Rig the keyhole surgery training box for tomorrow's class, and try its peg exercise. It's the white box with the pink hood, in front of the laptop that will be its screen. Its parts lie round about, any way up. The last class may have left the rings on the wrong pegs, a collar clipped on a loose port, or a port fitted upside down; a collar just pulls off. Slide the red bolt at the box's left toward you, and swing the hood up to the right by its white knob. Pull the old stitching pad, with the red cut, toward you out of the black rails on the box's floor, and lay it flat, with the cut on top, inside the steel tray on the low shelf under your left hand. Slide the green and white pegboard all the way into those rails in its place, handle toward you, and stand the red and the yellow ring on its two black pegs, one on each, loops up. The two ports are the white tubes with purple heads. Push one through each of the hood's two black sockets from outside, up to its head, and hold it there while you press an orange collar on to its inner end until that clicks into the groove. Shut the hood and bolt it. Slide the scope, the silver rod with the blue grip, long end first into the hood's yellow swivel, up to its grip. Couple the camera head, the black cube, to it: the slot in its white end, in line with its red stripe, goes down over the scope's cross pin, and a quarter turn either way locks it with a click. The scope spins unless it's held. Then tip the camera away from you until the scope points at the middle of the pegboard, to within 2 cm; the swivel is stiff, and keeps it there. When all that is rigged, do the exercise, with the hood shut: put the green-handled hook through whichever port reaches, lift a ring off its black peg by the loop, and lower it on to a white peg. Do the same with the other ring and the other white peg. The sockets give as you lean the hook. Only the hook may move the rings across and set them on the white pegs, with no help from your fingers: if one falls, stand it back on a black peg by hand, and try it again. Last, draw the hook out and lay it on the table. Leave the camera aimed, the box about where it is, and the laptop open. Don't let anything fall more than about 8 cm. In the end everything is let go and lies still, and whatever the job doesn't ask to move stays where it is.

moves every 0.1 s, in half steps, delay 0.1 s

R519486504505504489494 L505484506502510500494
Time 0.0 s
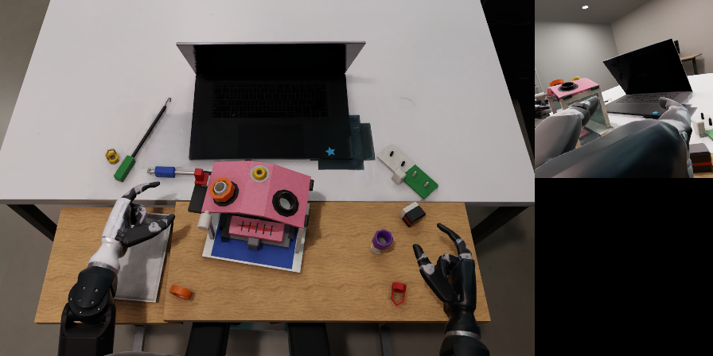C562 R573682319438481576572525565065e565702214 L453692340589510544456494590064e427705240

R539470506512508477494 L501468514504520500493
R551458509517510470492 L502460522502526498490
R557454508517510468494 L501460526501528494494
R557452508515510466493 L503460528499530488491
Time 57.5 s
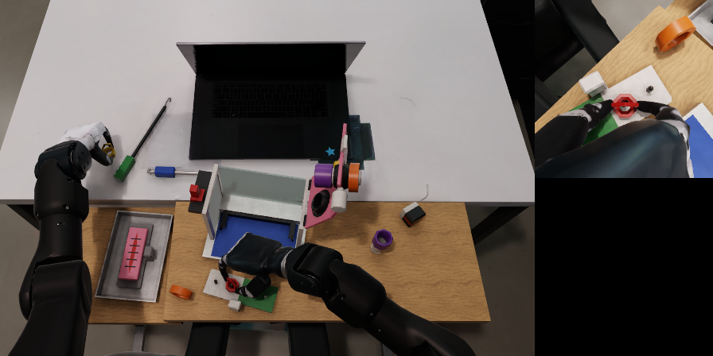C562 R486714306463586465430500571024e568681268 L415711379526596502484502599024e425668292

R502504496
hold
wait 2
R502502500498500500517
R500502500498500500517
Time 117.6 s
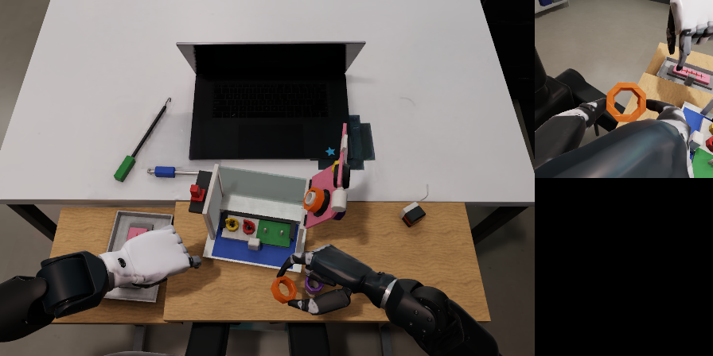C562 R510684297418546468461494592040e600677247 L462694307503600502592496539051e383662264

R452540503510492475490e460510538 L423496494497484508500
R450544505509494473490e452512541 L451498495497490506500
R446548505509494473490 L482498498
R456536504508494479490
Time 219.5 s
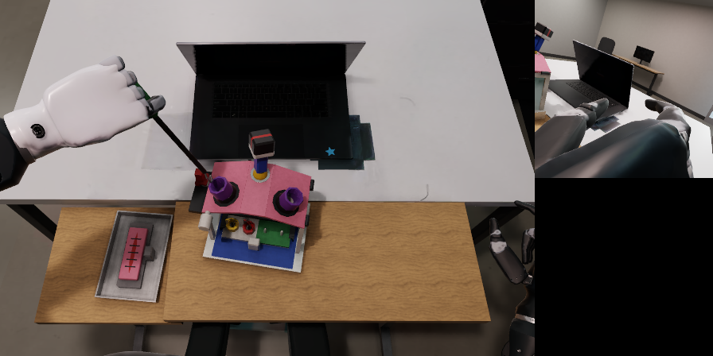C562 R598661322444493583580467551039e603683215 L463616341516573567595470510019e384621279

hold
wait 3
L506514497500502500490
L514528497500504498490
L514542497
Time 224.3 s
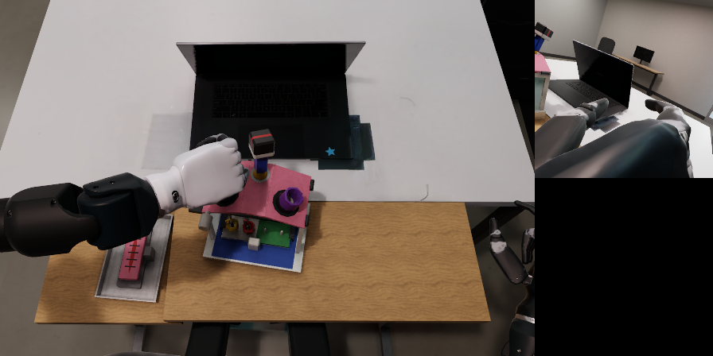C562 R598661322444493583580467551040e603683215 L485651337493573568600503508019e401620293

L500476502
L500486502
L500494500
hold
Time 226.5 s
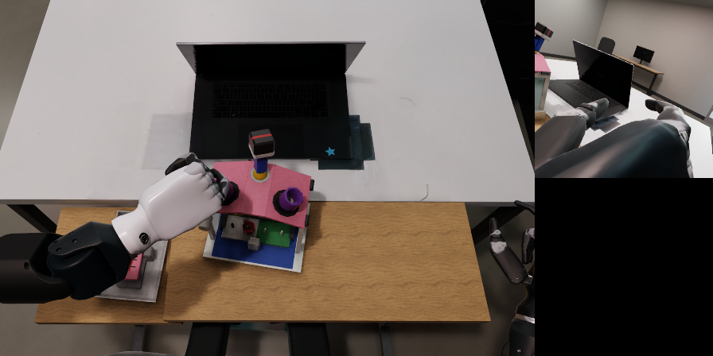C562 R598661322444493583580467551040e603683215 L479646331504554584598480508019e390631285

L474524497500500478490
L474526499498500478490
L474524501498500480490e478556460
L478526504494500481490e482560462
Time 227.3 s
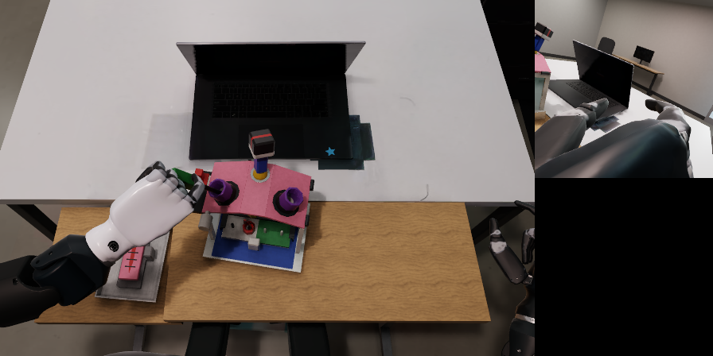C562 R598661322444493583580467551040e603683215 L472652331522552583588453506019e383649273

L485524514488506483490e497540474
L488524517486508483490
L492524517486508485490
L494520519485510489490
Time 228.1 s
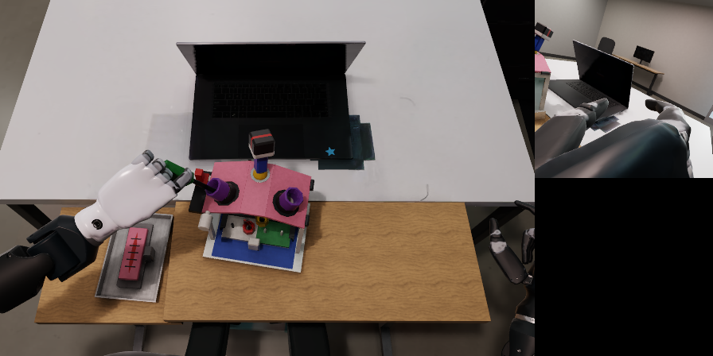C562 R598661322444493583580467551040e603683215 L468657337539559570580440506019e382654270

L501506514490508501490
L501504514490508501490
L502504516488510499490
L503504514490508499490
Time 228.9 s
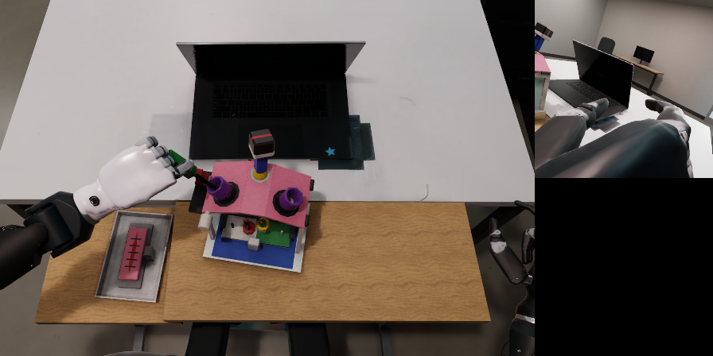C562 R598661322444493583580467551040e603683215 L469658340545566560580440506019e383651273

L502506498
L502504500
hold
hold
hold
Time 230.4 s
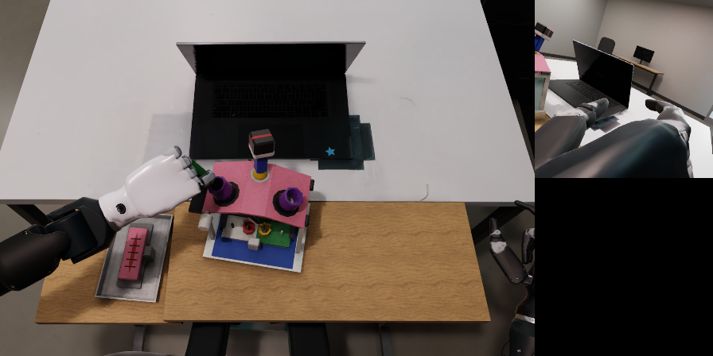C562 R598661322444493583580467551040e603683215 L476663339536571560587451506019e387651277

L505504510488508501490
L499496512490506499490
L495490513491506495490
L489486513493506491490
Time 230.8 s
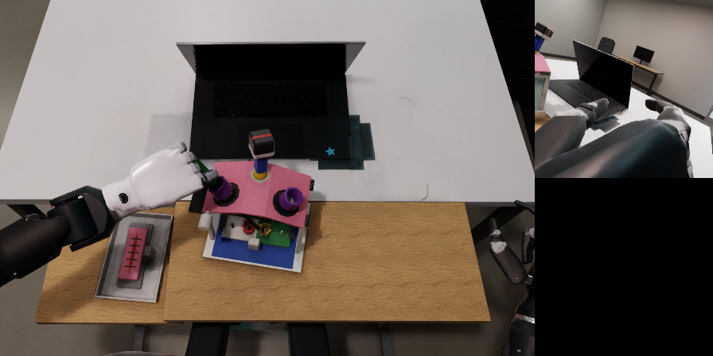C562 R598661322444493583580467551040e603683215 L477664341539576552587452506019e388649279

L485484514493504489490e494472505
L485486514495504488490e492468505
L483486514497504492490
L487490509497502492490
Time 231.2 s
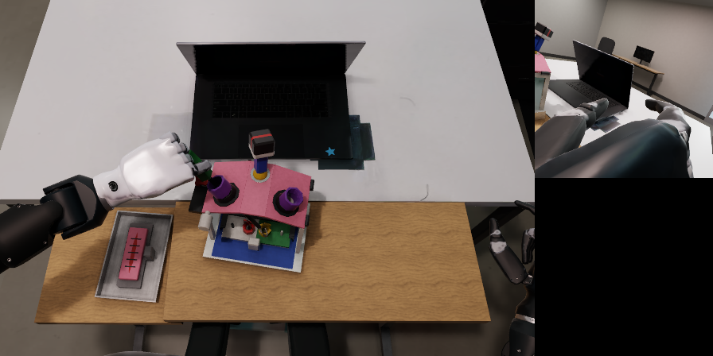C562 R598661322444492583580467551040e603683215 L474662343545576547584446506019e388646280

L487492509497502492490
L489492507495504490490e498480504
L489494507495504490490e499474506
L494494505
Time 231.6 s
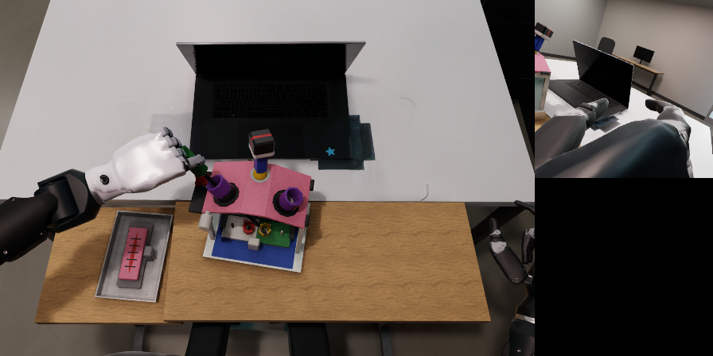C562 R598661322444492583580467551040e603683215 L472662344551574543581441506019e388644280

L498494504
L500494500
L500496500
L500496500
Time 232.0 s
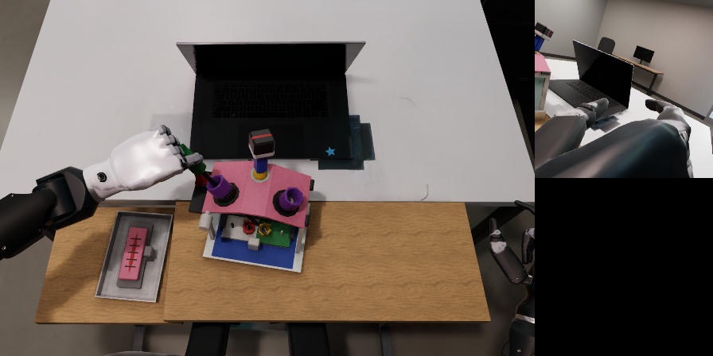C562 R598661322444492583580467551040e603683215 L472661345552574543580440505019e387640281

L500496498
L500496498
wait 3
L494476503503498510490
L487454507506494519490
L491436507509494527490
L496430504511494529490
L508434499511494529490e503420510
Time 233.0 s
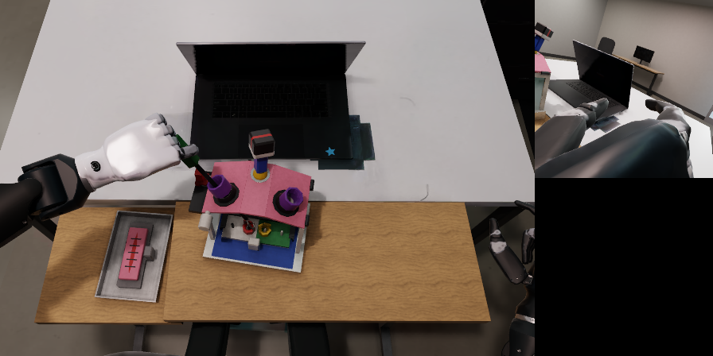C562 R598661322444492583580467551040e603683215 L470654345540579546587452506019e386634281

L518438496513494529490e509422511
L514450499508498523490
L509454505503500514490
L497464512499500506490
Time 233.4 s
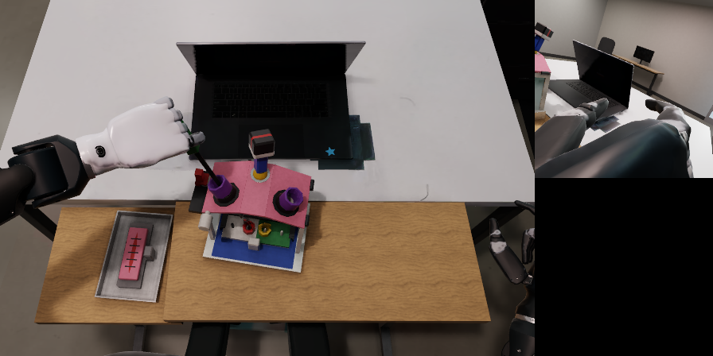C562 R598661322444492583580467551040e603683215 L472643345525582551594467507019e388621283

L493468515498502502490
L489472513
L489470511e502464496
L488462499506496499490e493460487
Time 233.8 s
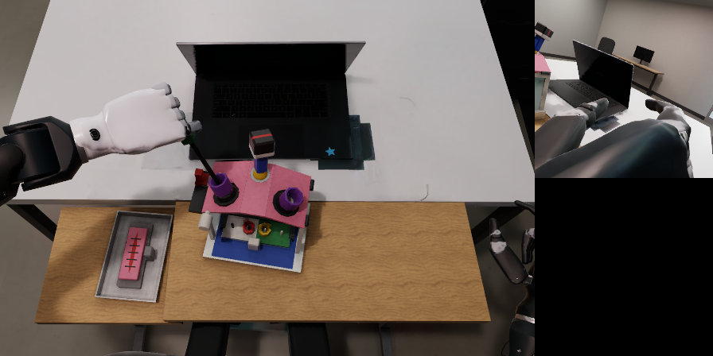C562 R598661322444492583580467551040e603683215 L471639347525584549595468506019e389617283

L487460487512494501490
L487458473518494502490
L489460467522492504490
L487452467521494504490
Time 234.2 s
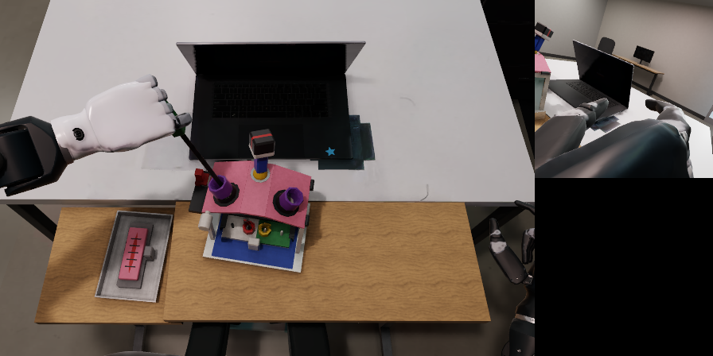C562 R598661322444492583580467551040e603683215 L468632344523579557594467507019e386612280

L483444474516494502490
L475428488510496501490
L472420501506498501490
L479442506
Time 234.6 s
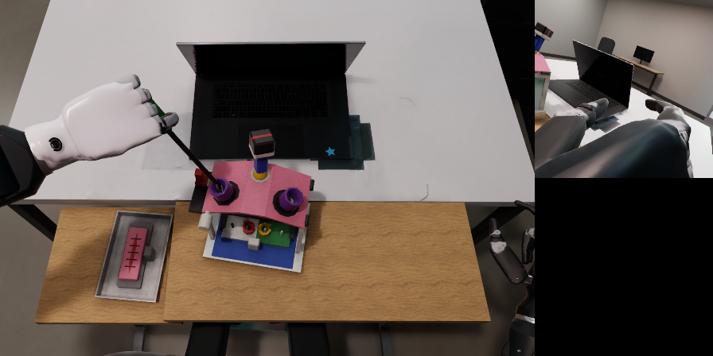C562 R598661322444492583580467551040e603683215 L466621340521575563595468506019e382608275

L489472507
L496496502
L498504502
L498504502
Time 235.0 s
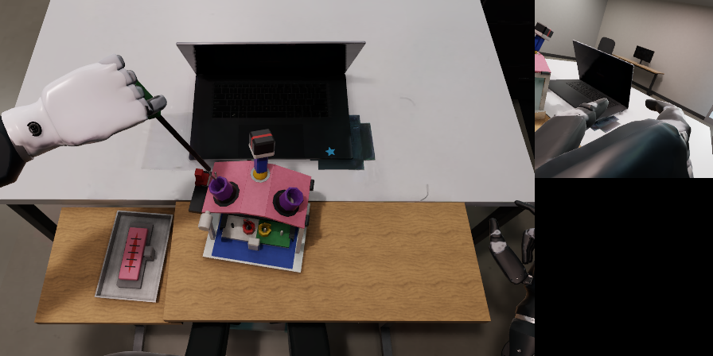C562 R598661322444492583580467551040e603683215 L464615340520573565595468506019e382605273

hold
hold
hold
R473490507503494494500 L505498508510500501490
R447480513507488487500 L512492515520502502490
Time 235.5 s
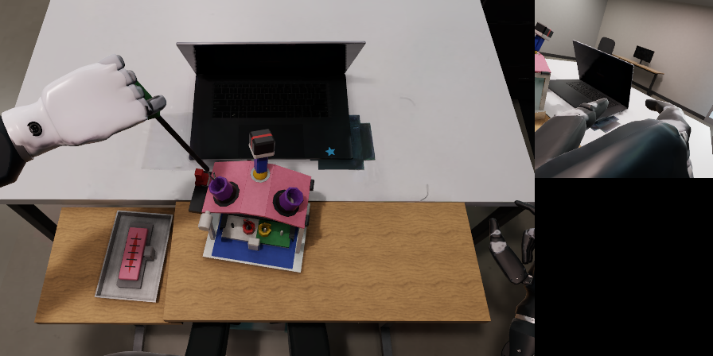C562 R597661322444493583579465551040e603683216 L463616341519572567595469507019e382606274

R431472517509486485500 L516492516522504504490
R425466518509484485500 L522492514524506504490
R425466516508484483500 L524494514524506502490
R427468515510484483500 L523496512524506502490
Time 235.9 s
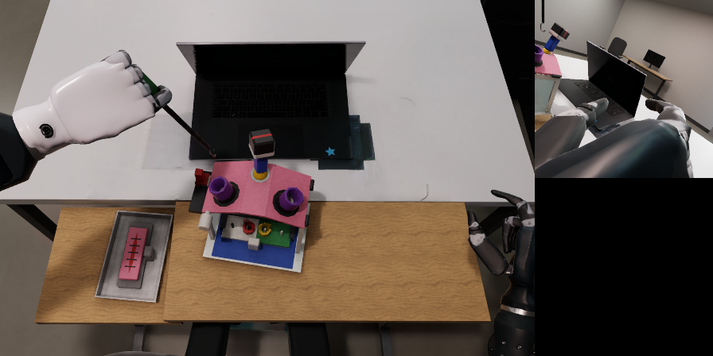C562 R584656325436496576569454556040e603683220 L466614345518560578596471500019e384607276

R427468515510486483500 L523500510524508502490
R425466514510486483500 L525500510524508502490e512504515
R425466512510486483500 L525504510522506502490e512506515
R425466512510486483500 L527504507522506502490
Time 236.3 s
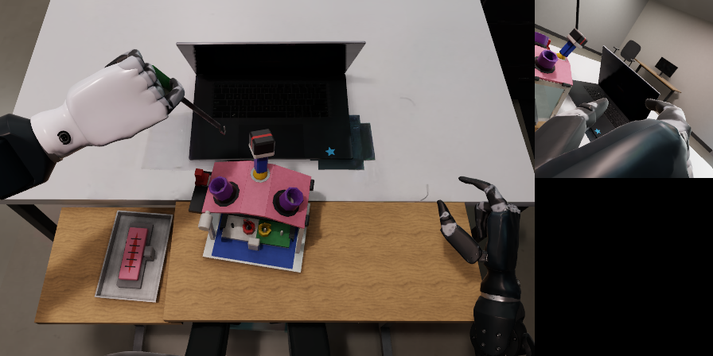C562 R572651327430500571559444558040e603682226 L469614347520548585596473492019e385609278

R425466512510486483500 L528506503524508500490
R425464510510486483500 L528510503522510500490
R426464507512488483500 L532514499522510498490
R424462506512490483500e481500548 L534512497522510496490
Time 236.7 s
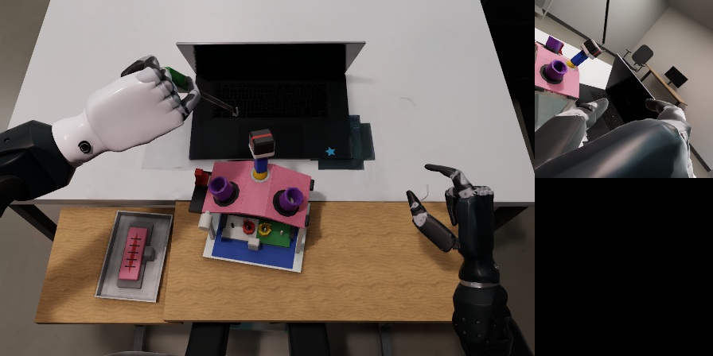C562 R558646329424505565546434559040e602681234 L474614348525533591595476483019e387612281

R424464506512490483500 L534516495520510496490
R424462504513488485500 L533518491522510496490
R424462502512488483500 L533518489522512496490
R424462502514490482500 L535520486519512494490
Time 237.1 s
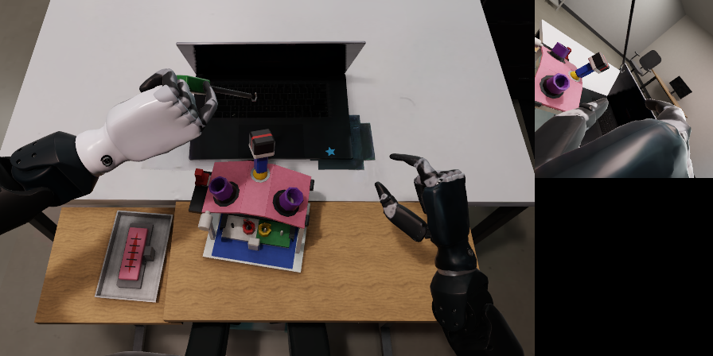C562 R545641330421511561533424556040e599680243 L480615347531517594593477473019e390618285

R424460500514490482496 L535518484519510494490
R423462498512492483500 L532520483519510492490
R425460498514492482500e463496552 L532520481521512492490e518568514
R423460496515490484500e457500553 L532522479521510492490e519580512
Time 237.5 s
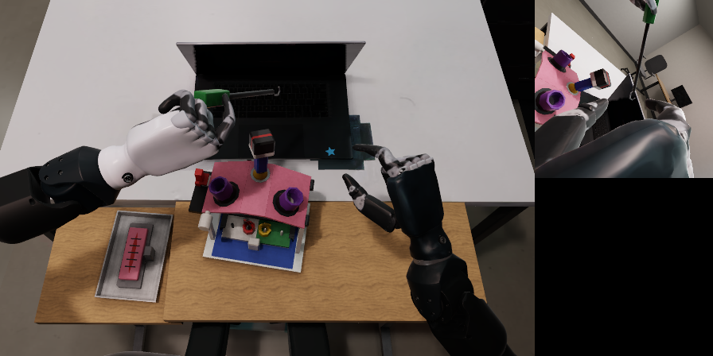C562 R530635330421518558518416551040e595677253 L488618343539498592590478462019e394626288

R421460494515492486500 L530522477519508490490
R425460494515492488500 L530522477517508490490
R429464491513492491500 L531522473521508490490e529576505
R439470494511492491500e452502537 L531520469523508490490e530584503
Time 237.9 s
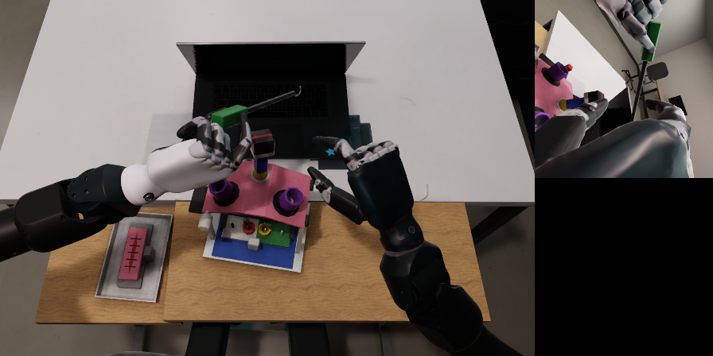C562 R516629329420520556508410544040e588677261 L493621338543482588586480454019e398639290

R447474493509494493500e449510527 L527522471517506488490
R465482495506496499500 L516518484509504493490
R484490498 L515510486508504495490
R494496501 L516504484510502495490e521554494
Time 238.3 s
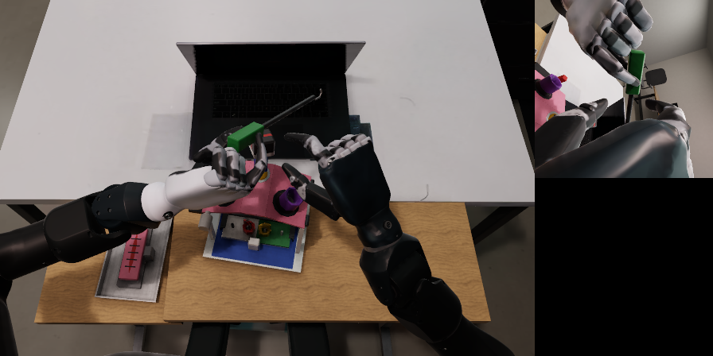C562 R510626328419521555504409540040e582677265 L497625334545473585584480450019e402649290

Re482514498 L516506484510502495490e525562491
Re478516496 L515510486504504496490
L511508487504502498490
R498504500 L511504489506502497490e519542492
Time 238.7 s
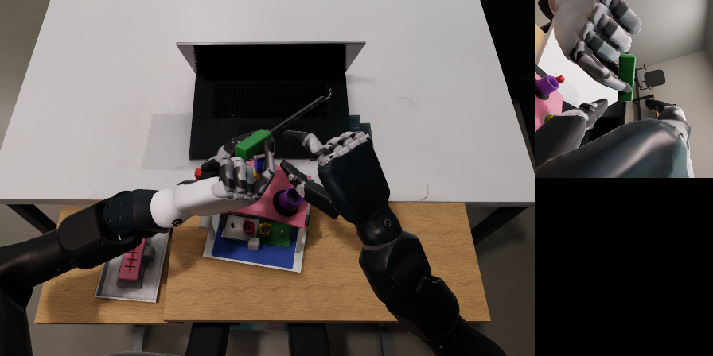C562 R509625328419520555503408539040e580678266 L500626332545468583583481448019e406657289

L511504489506502497490e525548489
L511506489506502495490
Re481514494 L507504491
Re483512496 L504502496
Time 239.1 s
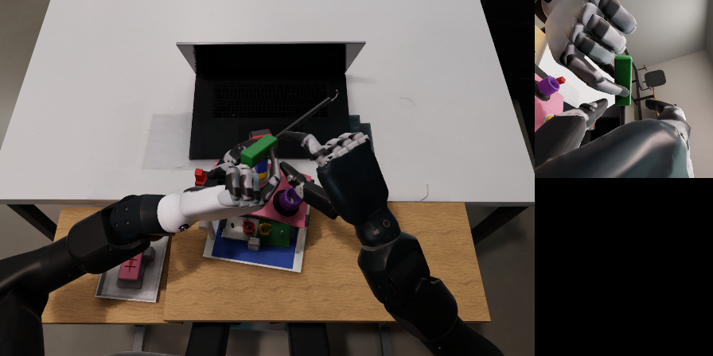C562 R509625328419520555503408539040e579679265 L502626330545464582582482446019e409663288

Le508514495
Le506514495
hold
hold
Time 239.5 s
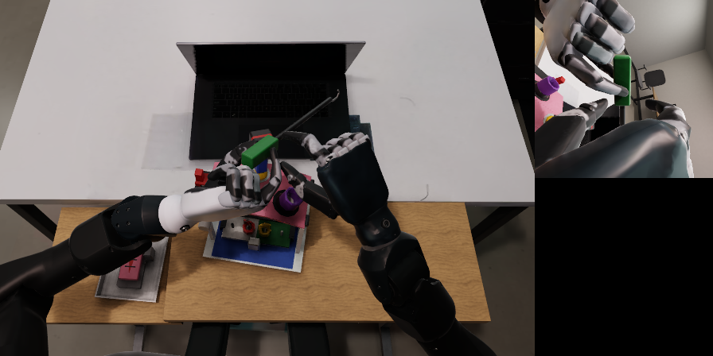C562 R509625328419520555504408540040e578680265 L502626330545463581582481446019e410664288

hold
R492502505
R485504510
R487502507
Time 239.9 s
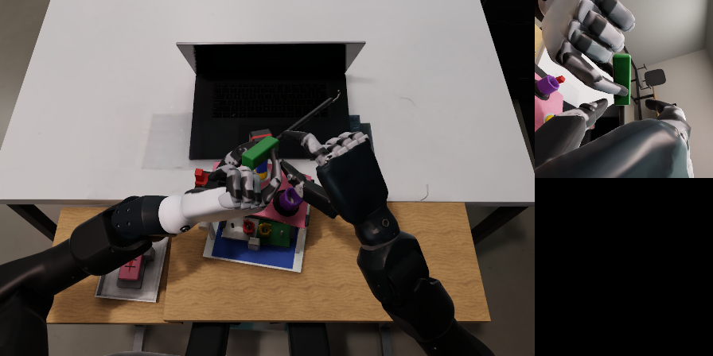C562 R509626329419520555504408540040e577680265 L502626329545463581582482446019e410664288

R484500506
R484498506
R482498506e476506504
R484498506e476506504
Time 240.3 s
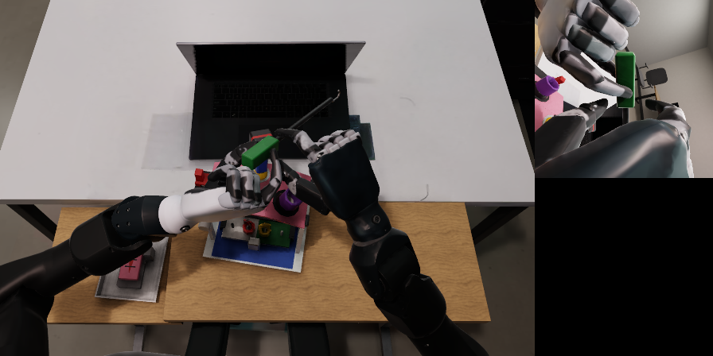C562 R506627330419521555504409540040e575681266 L502626329545463581582482446019e410665288

R484498506502500500500
R487500507
R488498505
R492496501502498500461
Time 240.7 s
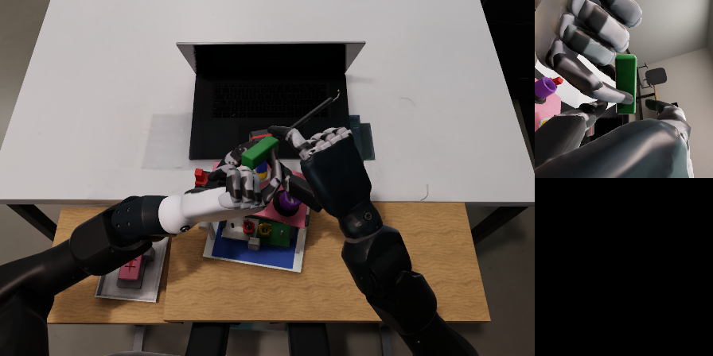C562 R504628332420521555504408540040e572682266 L502626329545463581582482446019e410665288

R496494498502498502461
R496496498502500502485
R498496498502500500485
R498496498502500500485
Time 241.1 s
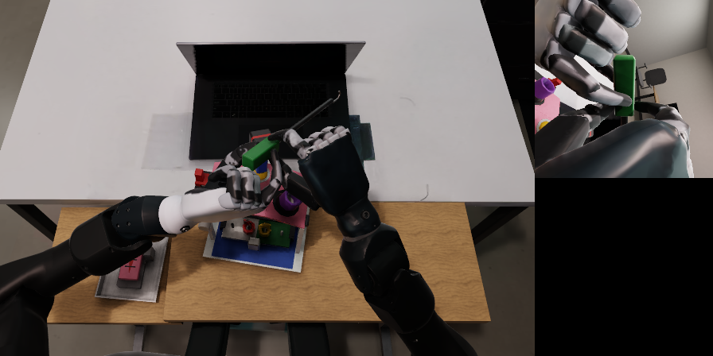C562 R504628332419521556504408540019e571682267 L502626329546463581582482446019e410665288

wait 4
L500500500500500500518
L500500500500500500518
L500500500500500500513
hold
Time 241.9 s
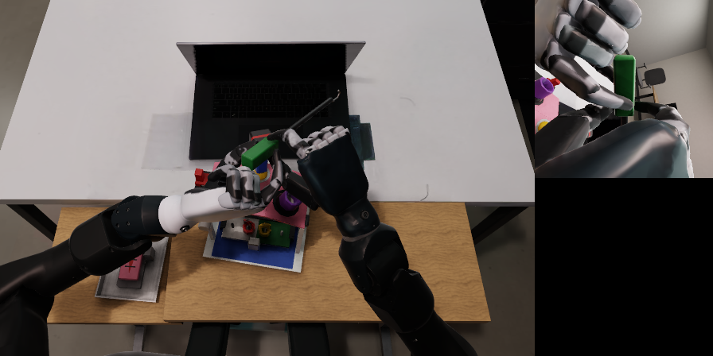C562 R503627332420520556504408539019e571682267 L502626329545463581582482446025e410665288

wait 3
L495506488
L488510479
L487512475
L490508485e498526482
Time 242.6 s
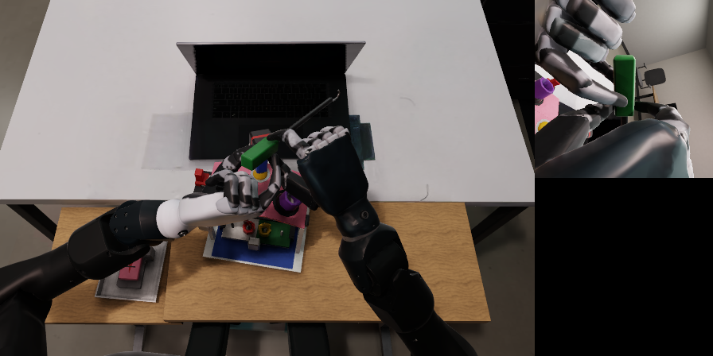C562 R503627332419520556504408539019e571682267 L501627327545463581582482446026e409666286

L493506489e502528482
L491506489
L492508485
L493508487
